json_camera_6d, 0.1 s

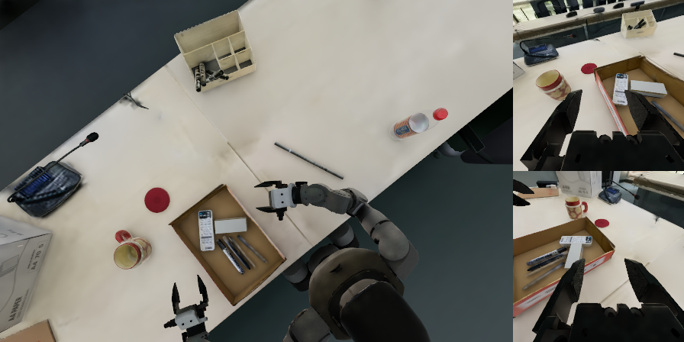R 7 78 738, -90 9 42, -8 -100 3, 56. L -196 317 719, -32 -83 46, 95 -30 12, 62. Camera 901, 0 -5 -100
{"right": {"position": [0.007, 0.078, 0.738], "rotation": [-0.421, 0.010, -0.907, -0.085, -0.996, 0.029], "gripper": 0.056}, "left": {"position": [-0.196, 0.317, 0.719], "rotation": [-0.045, -0.473, -0.880, 0.946, -0.304, 0.116], "gripper": 0.062}}

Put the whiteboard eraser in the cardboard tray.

{"right": {"position": [0.008, 0.074, 0.737], "rotation": [-0.422, 0.003, -0.907, -0.079, -0.996, 0.033], "gripper": 0.057}, "left": {"position": [-0.196, 0.317, 0.719], "rotation": [-0.043, -0.474, -0.880, 0.946, -0.303, 0.117], "gripper": 0.062}}
